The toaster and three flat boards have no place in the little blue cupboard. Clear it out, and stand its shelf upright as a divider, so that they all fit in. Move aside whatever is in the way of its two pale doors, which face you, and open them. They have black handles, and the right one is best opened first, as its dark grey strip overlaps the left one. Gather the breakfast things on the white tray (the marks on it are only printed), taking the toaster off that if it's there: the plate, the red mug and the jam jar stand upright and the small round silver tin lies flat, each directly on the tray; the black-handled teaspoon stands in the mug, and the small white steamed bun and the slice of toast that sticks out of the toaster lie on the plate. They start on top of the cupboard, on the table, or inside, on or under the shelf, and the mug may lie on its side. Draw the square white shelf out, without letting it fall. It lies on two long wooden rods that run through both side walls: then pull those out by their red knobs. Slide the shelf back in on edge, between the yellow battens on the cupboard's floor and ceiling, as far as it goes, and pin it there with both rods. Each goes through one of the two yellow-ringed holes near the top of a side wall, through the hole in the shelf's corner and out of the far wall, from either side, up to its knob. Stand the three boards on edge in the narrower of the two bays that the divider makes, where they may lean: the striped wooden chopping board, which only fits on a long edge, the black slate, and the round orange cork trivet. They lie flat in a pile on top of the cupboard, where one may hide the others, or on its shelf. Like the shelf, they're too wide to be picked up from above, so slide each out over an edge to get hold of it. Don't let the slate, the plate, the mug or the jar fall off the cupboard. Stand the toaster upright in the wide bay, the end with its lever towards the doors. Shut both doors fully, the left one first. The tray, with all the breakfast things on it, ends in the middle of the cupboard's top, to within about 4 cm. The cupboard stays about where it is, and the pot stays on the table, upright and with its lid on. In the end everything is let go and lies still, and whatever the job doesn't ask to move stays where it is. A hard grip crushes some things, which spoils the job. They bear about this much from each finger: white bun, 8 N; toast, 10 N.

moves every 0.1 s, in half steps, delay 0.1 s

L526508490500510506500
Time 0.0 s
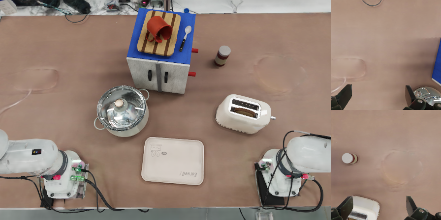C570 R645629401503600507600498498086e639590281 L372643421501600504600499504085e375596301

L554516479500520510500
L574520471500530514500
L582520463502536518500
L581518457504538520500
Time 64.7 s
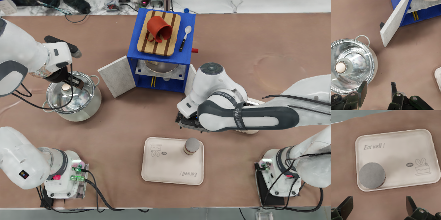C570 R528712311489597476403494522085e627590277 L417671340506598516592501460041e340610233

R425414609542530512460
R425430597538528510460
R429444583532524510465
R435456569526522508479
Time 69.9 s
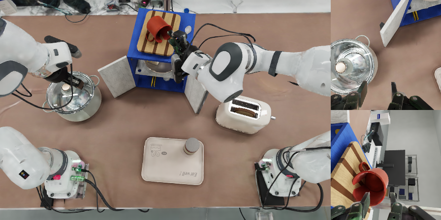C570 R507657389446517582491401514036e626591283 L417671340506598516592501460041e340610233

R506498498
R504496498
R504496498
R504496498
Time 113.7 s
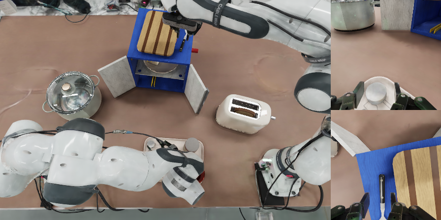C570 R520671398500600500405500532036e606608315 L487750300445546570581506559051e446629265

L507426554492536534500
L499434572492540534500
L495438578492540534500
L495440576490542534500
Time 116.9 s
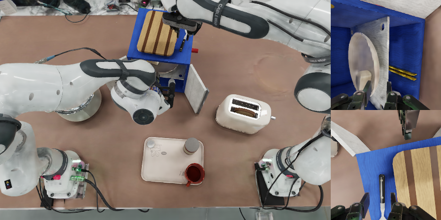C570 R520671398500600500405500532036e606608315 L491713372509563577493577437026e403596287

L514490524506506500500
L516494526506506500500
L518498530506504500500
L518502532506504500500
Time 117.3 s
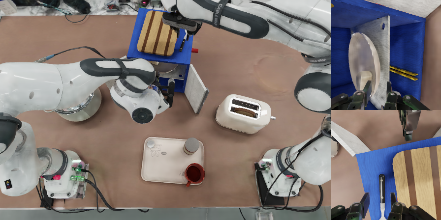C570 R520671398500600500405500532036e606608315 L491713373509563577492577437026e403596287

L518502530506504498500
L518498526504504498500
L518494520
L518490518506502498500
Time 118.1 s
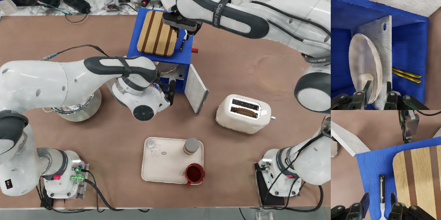C570 R520671398500600500405500532036e606608315 L492714376510562578490578439026e405597289

L506498504
hold
hold
hold
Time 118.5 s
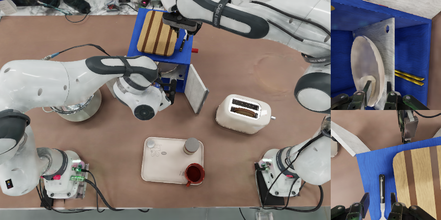C570 R520671398500600500405500532036e606608315 L493714377511562578491579439026e406598289

L496498500
L496498500
L496498500
L496498500
hold
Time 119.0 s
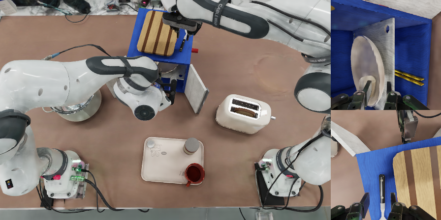C570 R520671398500600500405500532036e606608315 L493714377510561578491579439026e406598289

hold
L500504508
L502510516
L504518522
L506524528
L510528530
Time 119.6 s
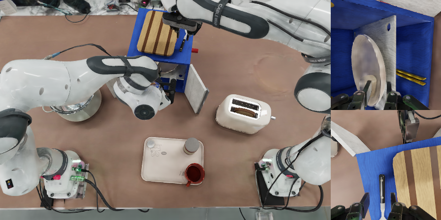C570 R520671398500600500405500532036e606608315 L493715379510561579491580440026e407598290

L512526528
L512524524
L512522520
L512520518496504498500
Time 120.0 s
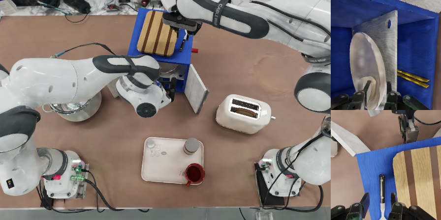C570 R520671398500600500405500532036e606608315 L493717383509560579491580441026e410600292

L512518518496504498500
L510516516496504498500
L510512512496502498500
L508510506
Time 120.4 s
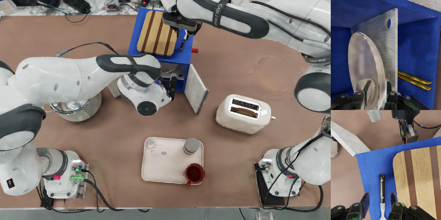C570 R520671398500600500405500532036e606608315 L493719385509560579491580441026e411601293

L508508504496502498500
L508506502496502498500
L508506502496504498500
L506506502
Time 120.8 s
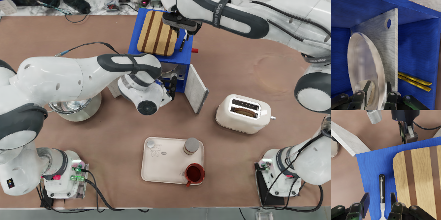C570 R520671398500600500405500532036e606608315 L494720385510561579491580440026e412601293

L504504502
hold
hold
hold
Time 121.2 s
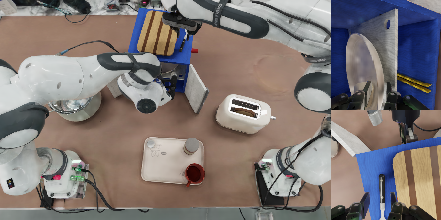C570 R520671398500600500405500532036e606608315 L494720385511561578491579439026e412602294

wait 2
L500498498500500500492
L500498498500500500492
L498498500500500500492
hold
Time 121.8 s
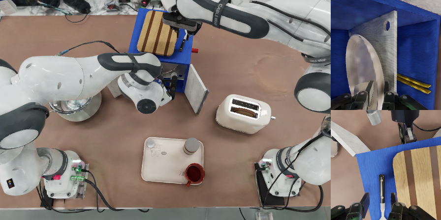C570 R520671398500600500405500532036e606608315 L494720385511561578491579439018e412602294

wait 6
L498500490492500500500
L496500482484500502500
L494500476478498504500
L490496474476498504500
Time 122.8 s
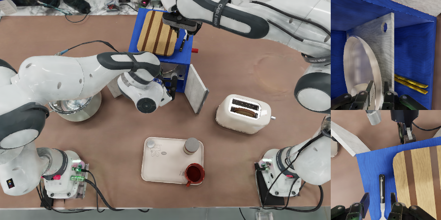C570 R520671398500600500405500532036e606608315 L495721384511565575490576435018e412601294

L488492472474498504500
L486494468472498504500
L484496466472500504500
L482498464474500504500
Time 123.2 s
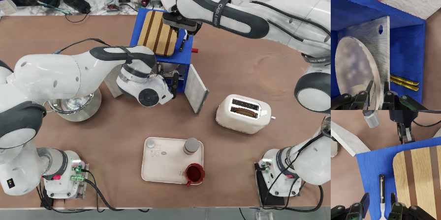C570 R520671398500600500405500532036e606608315 L495721381509574567489567427018e410601294

L482500466478500502500
L480500464478500502500
L478500460478500504500
L478500462478500504500
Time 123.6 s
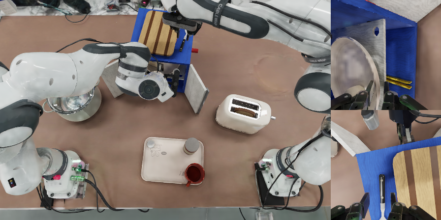C570 R520671398500600500405500532036e606608315 L495721379508580560488560421018e409600294

L478500466484500502500
L478500472488498502500
L480502476492498502500
L480502476492498502500
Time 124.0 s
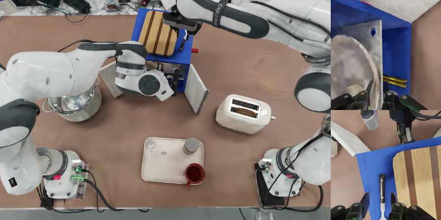C570 R520671398500600500405500532036e606608315 L495720378508582557488557419018e408600294

L480502478494498502500
L480502478494498502500
L480502482
L484498488
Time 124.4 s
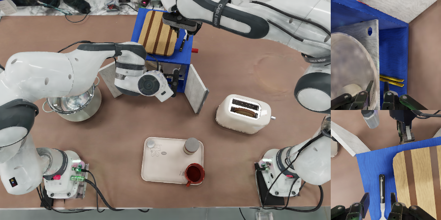C570 R520671398500600500405500532036e606608315 L494721375508583555488555417018e407599294

L488498494
L494498500
hold
hold
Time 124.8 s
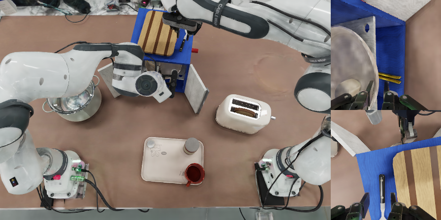C570 R520671398500600500405500532036e606608315 L493720374508584554488555417018e405598293

L502502502
L502502502
L504502502
L504502502
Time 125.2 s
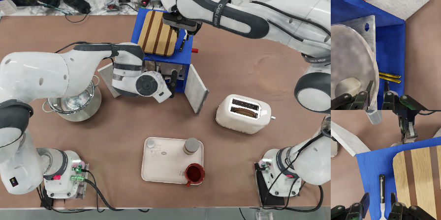C570 R520671398500600500405500532036e606608315 L492721374507584554488555417018e405598293

L504502502
L504502502
L504502502
L504502502
L504502502
L504502502
L504502502
L504502502
L504502502
L504502504500508500500
L504502506500516500500
L504502508500522500500
L504502510500526498500
L500504512498528498500
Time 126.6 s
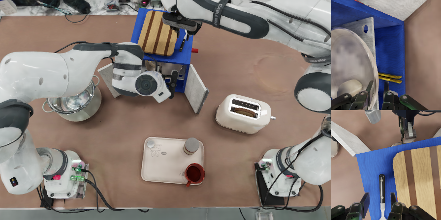C570 R520671398500600500405500532036e606608315 L493720375509584554483555418018e405598293

L498506510500530496500
L496506508500524496500
L496504504500516496500
L496502502500512498500
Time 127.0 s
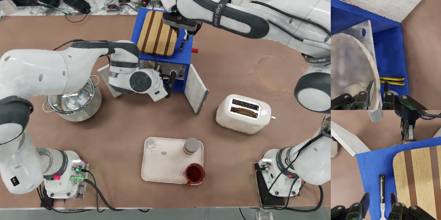C570 R520671398500600500405500532036e606608315 L493721376515584552475554420018e404598294

L498500500500510498500
L500500500500508498500
L500500500500506496500
L498500502500506498500
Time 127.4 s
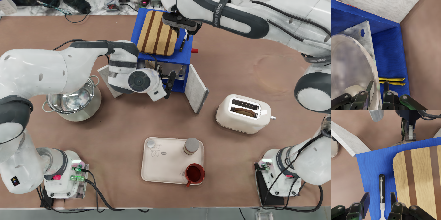C570 R520671398500600500405500532036e606608315 L494721376516584552473554420018e404598295

L496500502
L496500502
hold
hold
